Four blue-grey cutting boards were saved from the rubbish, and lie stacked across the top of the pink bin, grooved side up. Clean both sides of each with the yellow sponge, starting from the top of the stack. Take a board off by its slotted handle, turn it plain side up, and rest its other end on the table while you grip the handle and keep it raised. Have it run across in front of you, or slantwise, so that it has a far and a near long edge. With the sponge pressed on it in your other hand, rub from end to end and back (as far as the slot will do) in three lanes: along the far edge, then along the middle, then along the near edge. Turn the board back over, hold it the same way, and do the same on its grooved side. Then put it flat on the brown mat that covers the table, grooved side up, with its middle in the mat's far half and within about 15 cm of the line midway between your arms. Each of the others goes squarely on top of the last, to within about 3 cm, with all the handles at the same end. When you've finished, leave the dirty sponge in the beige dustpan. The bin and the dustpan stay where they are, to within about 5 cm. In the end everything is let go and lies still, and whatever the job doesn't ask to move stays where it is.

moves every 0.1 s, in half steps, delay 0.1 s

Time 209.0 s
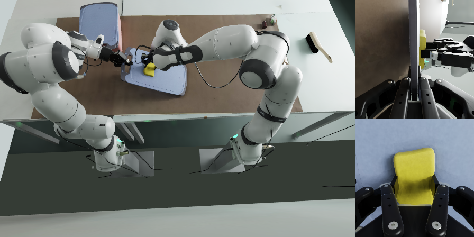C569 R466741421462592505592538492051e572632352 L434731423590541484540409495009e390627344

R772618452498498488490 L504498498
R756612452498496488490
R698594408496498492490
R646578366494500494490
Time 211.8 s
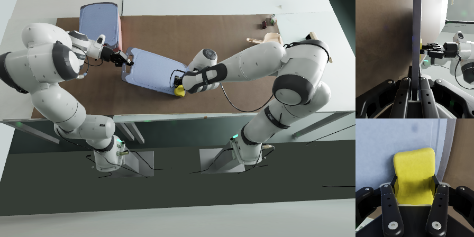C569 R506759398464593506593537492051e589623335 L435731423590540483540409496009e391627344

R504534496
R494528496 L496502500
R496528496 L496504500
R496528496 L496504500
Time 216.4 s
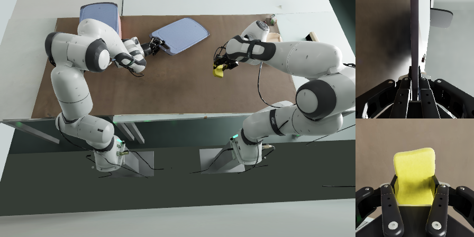C569 R558740420464593504593536493051e609623317 L477747478578520560514402515008e409641369

L518512512506502496492
L518510512506502496492
L520510512506502498492
L520510512506502498492
L520510512506502498492
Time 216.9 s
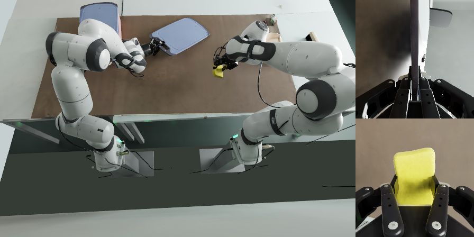C569 R558740420464593504593536493051e609623317 L477748478578520560514402514008e409642370

L518510512504502496492
L516506512
L512502508
L508498504
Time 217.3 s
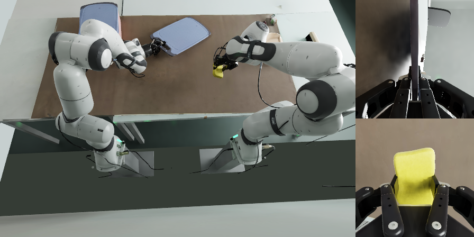C569 R558740420464593504593536492051e609623317 L479749480578518559513402513008e410643372

L504496500
L502494496
L500494496
L500494496
L506472492500502500537
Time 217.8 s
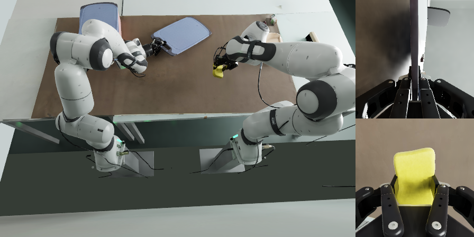C569 R557740420464593504593536492051e609623317 L480750480579517559512402512008e410644373

L510448490500504500537
L510450492494502506537
L504456498490500512525
L498472502484496518513
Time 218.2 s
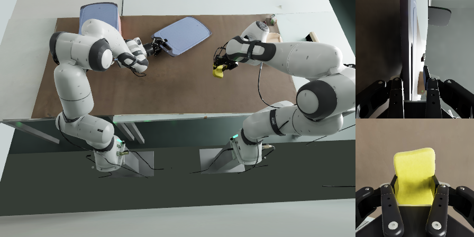C569 R558740420464593504593536492051e609623317 L481747480578521559516402514043e411643371

L494486504480496524500
L490508504476494528500
L488522508474494530500
L486530506474496532500
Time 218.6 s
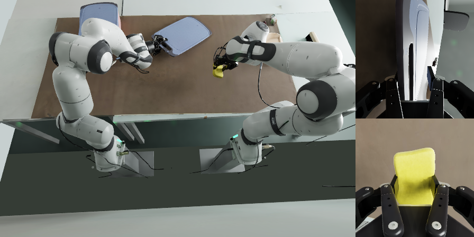C569 R558740420464593504593536492051e609623317 L480751479569543558532410529045e413641368

L486532506472498534500
L478514496482500522500
L468496486492500512500
L456486474500502502500
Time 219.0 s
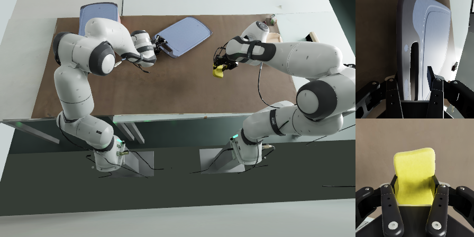C569 R558740420464593504593536492051e609623317 L478755478563556554542417537045e414641367

L446478462
L434478452504502498500
L430478444506504496500
L438476452506502494505
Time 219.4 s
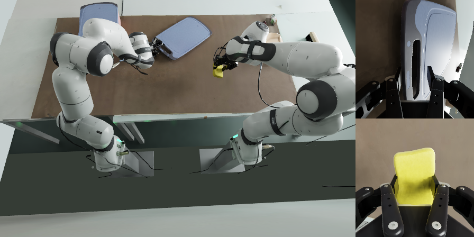C569 R558740420464593504593536492051e609623317 L471756473562557554543418538045e412638364

L448472462504500494505
L436448450504498492505
L418430430504498492500
L396392408510506486500
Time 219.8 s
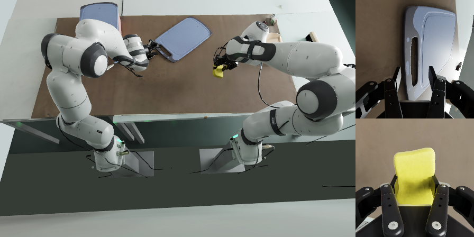C569 R558740420464593504593536492051e609623317 L464752467562556555542417537050e406633355

L382360392514512480500
L370346384518516474500
L364348380520514470500
L356370376520508468500
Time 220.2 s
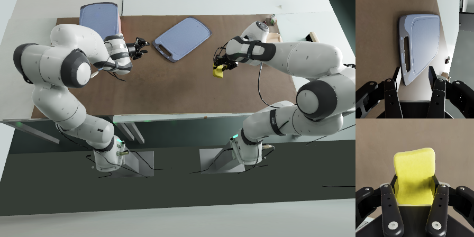C569 R558740420464593504593536492051e609623317 L448734459569546556537411528050e398627339

L352392376520502468500
L344428382520492468500
L338456390520484470500
L336488404520476474500
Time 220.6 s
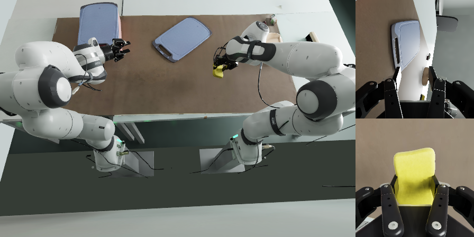C569 R558740420464593504593536492051e609623317 L422722446571529564522404519050e390624319

L338508416522472476500
L344526432522466480500
L346538446522464482500
L356550466520460486500
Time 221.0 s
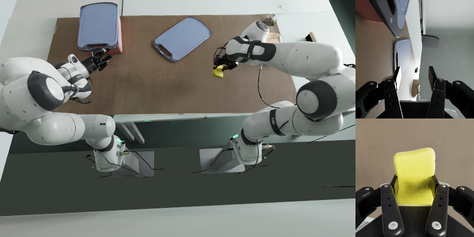C569 R558740420464593504593536492051e609623317 L397724437560514579509401512050e386625314

L360560486520458488500
L384562518516458490500
L404564542514460492500
L446550568508470496500
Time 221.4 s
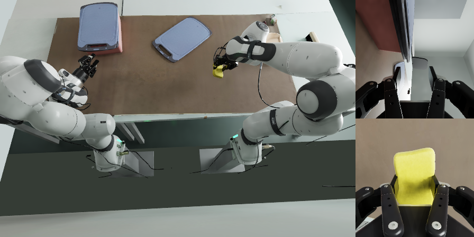C569 R558740420464593504593536492051e609623317 L376732438537502593500400502050e384625328

L478536584506480498500
L508520582504490500500
L520506574504494500500
L516498550
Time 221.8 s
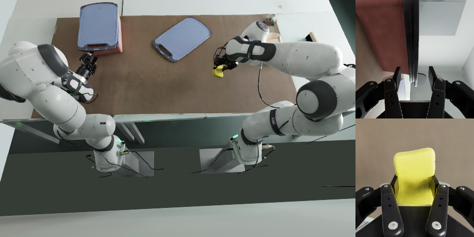C569 R558740420464593504593536492051e609623317 L376736450530501595500400501050e384627341

L510496532
L502498514
L498500506
hold
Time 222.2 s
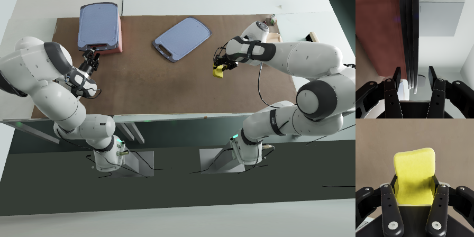C569 R558740420464593504593536492051e609623317 L377735453530500595500400500050e385628344

hold
hold
L498502500500500500460
L498502500500500500460
L498500500500500500460
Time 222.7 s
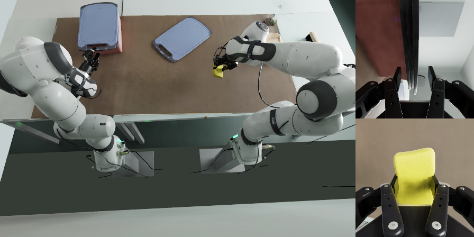C569 R558740420464593504593536492051e609623317 L377735453530501595500400501033e385628344

L498500500500500500467
L500500500500500500481
L500502498498500500492
L500502498498500500492
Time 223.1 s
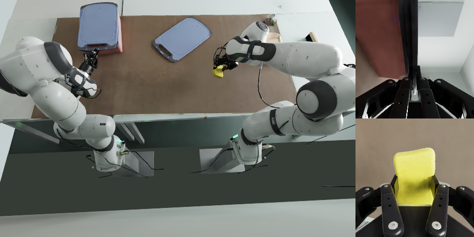C569 R557740420464593504593536492051e609623317 L377735453530500595500400500008e385627344

L500502498498500500492
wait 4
L496486494
L492470492
L480470478500506500492
L468468464502510498492
L452468446504516496492
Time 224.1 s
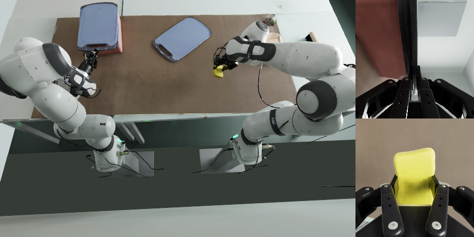C569 R557740420464593504593536492051e609623317 L376735452531503595502400503008e384627342

L442468436506520496492
L444472434506520494492
L450478438508520494492
L466488454508516494492
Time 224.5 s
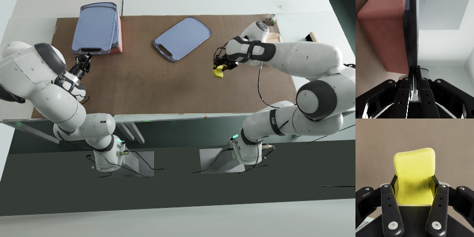C569 R558740420464593504593536492051e609623317 L365735442539504592502400504008e381627340

L480496470508514494492
L494496486508512494492
L502494492506510494492
L502494494504508496492
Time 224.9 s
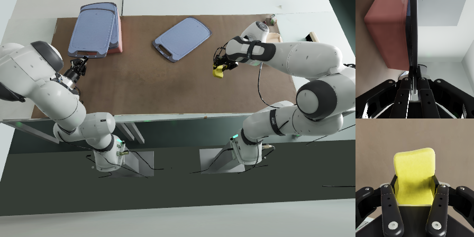C569 R558740420464593504593536492051e609623317 L363735440541502591501400502008e379628342

L504494492504508496492
L504494492504508496492
L504494492504508496492
L504494494502506496492
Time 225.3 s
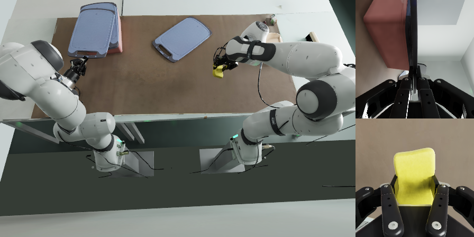C569 R558740420464593504593536492051e609623317 L363735439543501590501400501008e379628343

L502494494
L502494496
L502494496
L502494498
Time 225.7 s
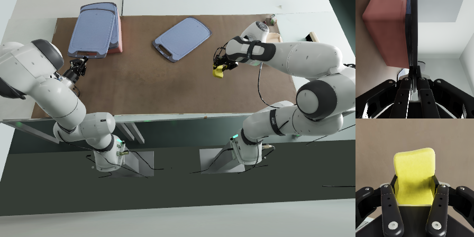C569 R558740420464593504593536492051e609623317 L364735439545501590500400501008e378629344

L502494500
L502494500
L502494500502500498532
L502494500502500500532
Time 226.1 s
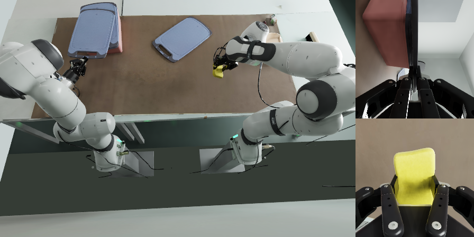C569 R558740420464593504593536492051e609623317 L364735439545501589500400501008e378629344

L502494500502500500532
L500500500500498500521
L500500498500498502509
hold
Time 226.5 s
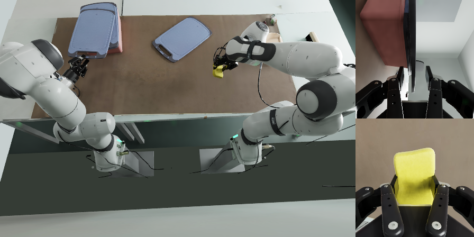C569 R558740420464593504593536492051e609623317 L364734439545500589499400500039e378629344

hold
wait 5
L508498502500496504500
L518498504500494506500
L514494530500478504500
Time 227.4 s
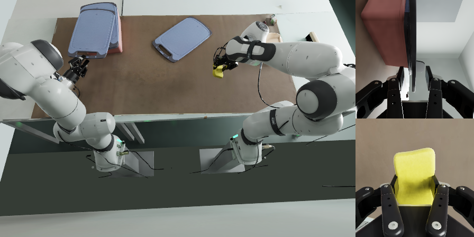C569 R558740420464593504593536492051e609623317 L364735438544501590501400501039e379628342

L510490558502462502500
L506492568502456500500
L504494566500458498500
L500502548500474498460
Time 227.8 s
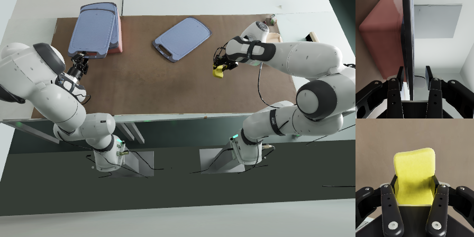C569 R558740420464593504593536492051e609623317 L364733447524500597501400500039e382627339

L500508532500488498460
L496508520500496500462
L494510516500496500477
L496492518502498500492
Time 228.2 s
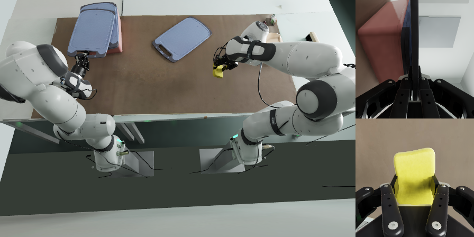C569 R557740420464593504593536492051e609623317 L364734449520501598500400501008e383626339

L496480520502498500492
L502446526500502500492
L506412530498506500492
L522374542496518498492
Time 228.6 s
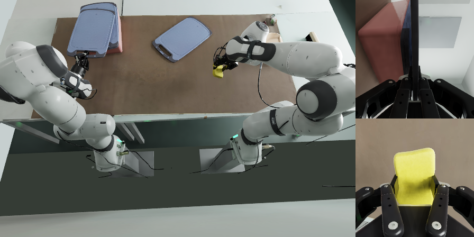C569 R557740420464593504593536492051e609623317 L364731450520504598501400504008e384626332

L538346548494528498492
L556330540488540500492
L568322532484548502492
L574322508476552506492
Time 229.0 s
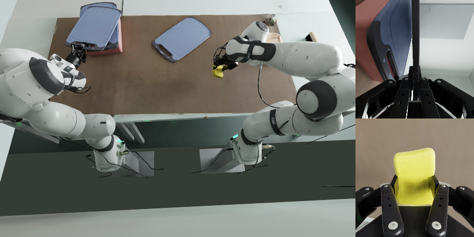C569 R557740420464593504593536492051e609623317 L369716453536516592504401515008e386625318

L574326488472552510492
L578336468466548514492
L580344456464544518492
L586356450460540522492
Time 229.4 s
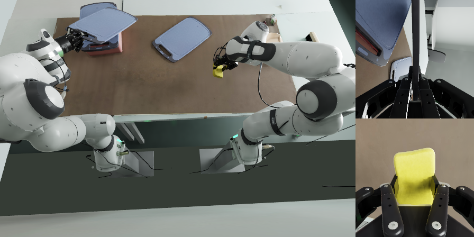C569 R557740420464593504593536492051e609623317 L381694447557541571523409535008e390627301

L594364448458538524492
L606376450454534528492
L614388456450530532492
L620400466448524536492
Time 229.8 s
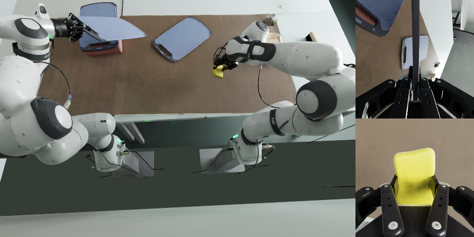C569 R557740420464593504593536492051e609623317 L396678438557567548546426549008e396629293

L626408476448520540492
L626418484446510542492
L626426492444504546492
L620440502440490546492
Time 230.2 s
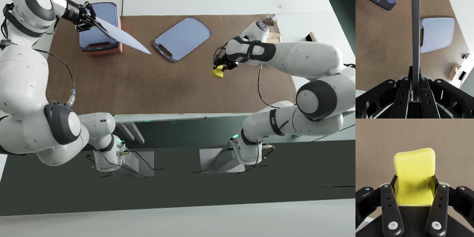C569 R557740420464593504593536492051e609623317 L413668431543586528563450560008e400628296

L614448510438480548492
L598462512432462544492
L584470512428446542492
L552486508426422532492
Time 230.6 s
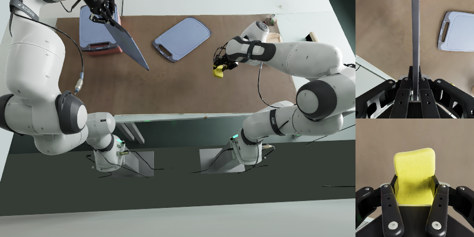C569 R557740420464593504593536492051e609623317 L429663426515599503559488580008e403626309

L526496506424406526492
L496514502426392514492
L478526494428384506492
L468540490434382496492
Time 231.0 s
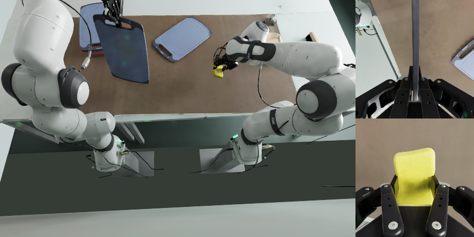C569 R557740420464593504593536492051e609623317 L431666424510596475508524597008e402624327

L472546478436382486492
L478558474442386476492
L484570468444390470492
L498586472450396464492
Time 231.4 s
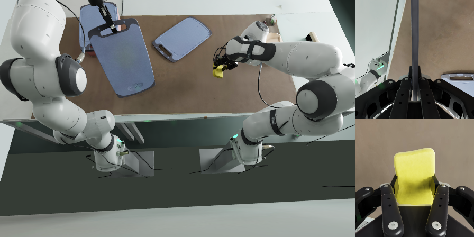C569 R557740420464593504593536492051e609623317 L425675423537585463457551575008e399625331

L510598476456400462492
L528610482460408456492
L540616486464414452492
R482504506 L552620494468422448492
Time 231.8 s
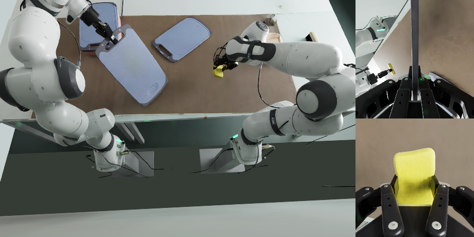C569 R557740420464593504593536492051e609623317 L424692422567570475441571539008e399624326

R464506512 L556620500472428446492
R412516528500504502490 L556610504476440450492
R362524542498506502490 L552598506482450454492
R320548554496506502490 L542582506488466462492
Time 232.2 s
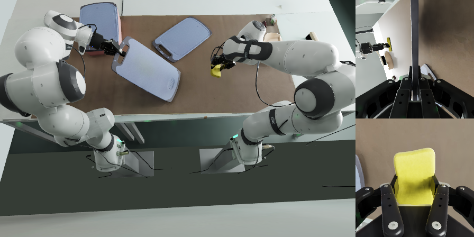C569 R546741423464593505593536492051e603623325 L430716422586551497450586511008e399624324

R298568564496506502490 L536572510492478468492
R316580562496506502490 L526564514494488478492
R342582560496506502490 L522560518496496482492
R390564548496506502490 L522548518496500486492
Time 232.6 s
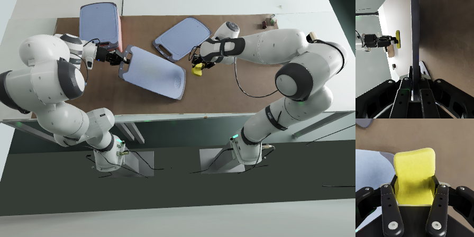C569 R520752430464593504593536489051e591625342 L432725422590544503456590506008e398624327

R424540540 L522542516498500490492
R458512526 L520532516498500492492
R476494516 L518524514
R488484506502504504490 L516518514
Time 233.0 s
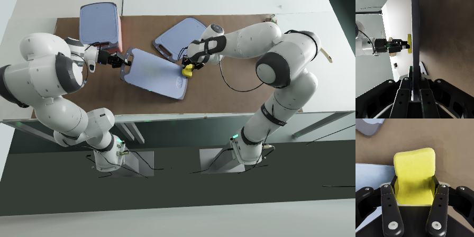C569 R513757434465594503593535488051e584627351 L432728422591541503459591505008e396624331

R492484502 L516516514
R492486498 L516516514
R494486498 L516516514
R494486498 L516516514
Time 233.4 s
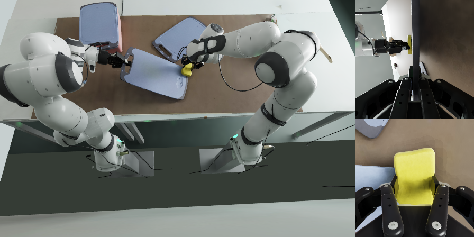C569 R513757434464593503592536487051e584628351 L432728422591541503459591505008e396624332

R498488498 L514512512
R502490498 L508508510
R504492498 L504502506
R506496498
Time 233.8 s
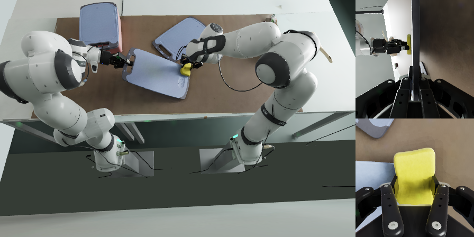C569 R512755434463593504592537487051e584627351 L434730424592539502461592505008e395625334

R506500496
R506502494
R506504494
R504502496
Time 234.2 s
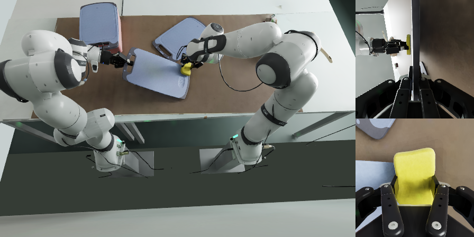C569 R512755434463593504592537487051e584627350 L434730424592539502461592505008e394625335

hold
hold
hold
hold
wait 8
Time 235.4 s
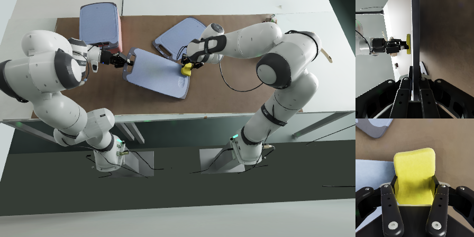C569 R512755434463593504592537487051e584627350 L434730424592540502460592505008e395625335

hold
hold
hold
hold
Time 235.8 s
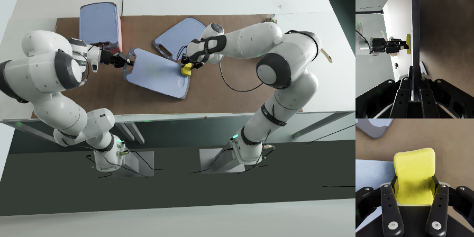C569 R512755434463593504592537487051e584627350 L434730424592540502460591505008e395625334

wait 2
R506516470500504500490
R514534440498510500490
R506538448498510498490
R494534466498504498490
R448518494
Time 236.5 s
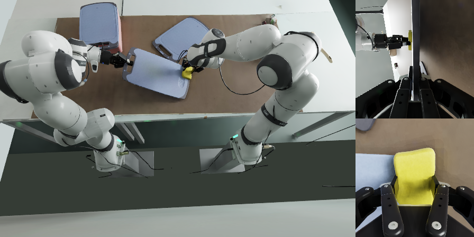C569 R514759429464593505592536484051e584627349 L434730424592540502460592504008e395625334

R408510512494500500490
R346490532
R298478548
R254462560496500496490 L508498500
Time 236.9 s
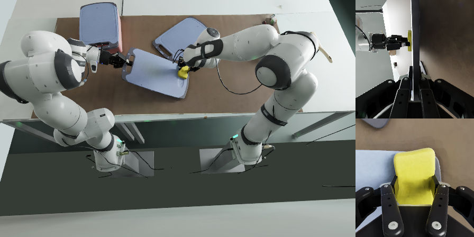C569 R501754431463593505591537484051e580629351 L433730424591540503460591504009e395625334

R230458568498500496490 L510498498
R224456570500502496490 L512498498
R232458572 L512498498
R272468564 L512498498
